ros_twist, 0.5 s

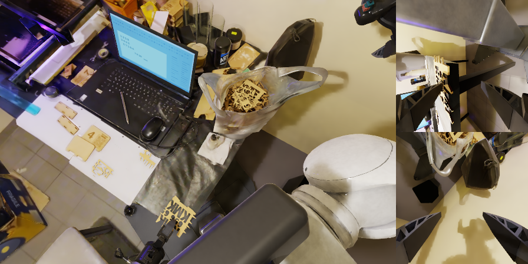R 183 -532 441, 7 -30 -95, 90 -39 19, 89. L 113 130 -26, 29 -75 -60, -21 56 -80, 90. Camera 113 7 848, 26 -19 -95, -59 -81 0

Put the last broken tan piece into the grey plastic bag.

right_twist: {linear: {x: 0.000, y: -0.001, z: 0.001}, angular: {x: 0.00, y: 0.00, z: 0.00}}
right_gripper: {position: 0.090}
left_twist: {linear: {x: -0.002, y: 0.008, z: 0.026}, angular: {x: -0.08, y: -0.03, z: 0.00}}
left_gripper: {position: 0.088}
